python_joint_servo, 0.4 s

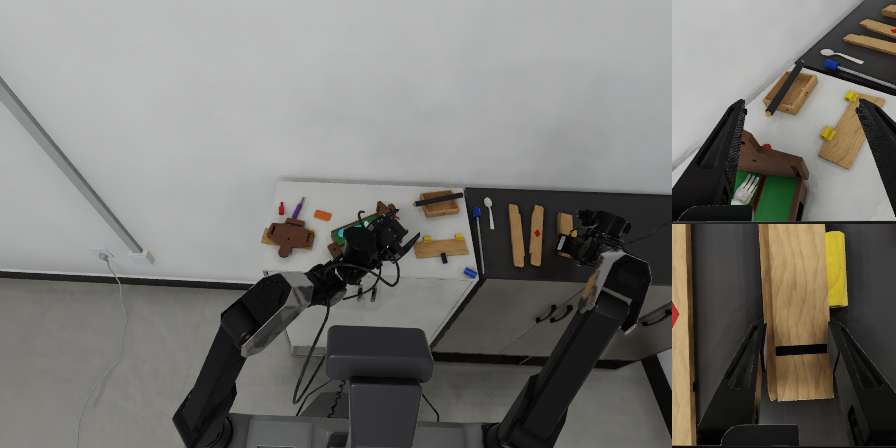R joints -31 135 -94 6 9 -8, 489 -589 12, 62 -20 -76, -32 -95 -1, 38. L joints -48 123 -77 -42 5 19, 410 -96 204, 72 -68 -12, -68 -67 -29, 69. Camera -84 50 927, 56 2 -83, 3 -100 0
right.servo_j([-0.536, 2.350, -1.636, 0.109, 0.153, -0.136])
right.gripper.move(0.038)
left.servo_j([-0.843, 2.149, -1.342, -0.737, 0.080, 0.326])
left.gripper.move(0.069)

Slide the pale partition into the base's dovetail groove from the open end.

right.servo_j([-0.526, 2.305, -1.658, 0.173, 0.153, -0.142])
right.gripper.move(0.000)
left.gripper.move(0.070)
